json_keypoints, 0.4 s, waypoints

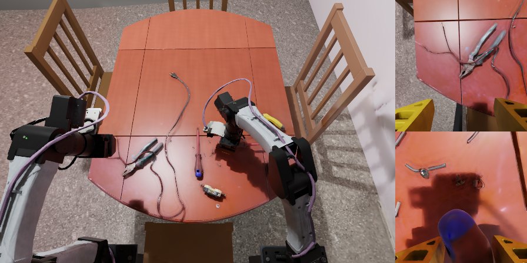R 392 -117 45, -1 4 -100, 94 -34 -2, 40. L 283 281 264, 40 0 -92, 0 -100 0, 52. Camera -8 -20 876, 48 3 -88, 1 -100 -3
{"right": {"points": [392.7, -121.7, 165.3, 363.6, -107.2, 46.0, 419.9, -127.2, 44.8]}, "left": {"points": [234.8, 281.8, 374.2, 282.9, 245.2, 264.4, 283.0, 317.6, 264.2]}}

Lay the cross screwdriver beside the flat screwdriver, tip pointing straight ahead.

{"right": {"points": [371.1, -120.5, 183.4, 334.3, -115.0, 66.2, 387.5, -112.1, 61.8]}, "left": {"points": [234.8, 281.8, 374.3, 283.0, 244.8, 264.5, 283.0, 318.0, 264.3]}}
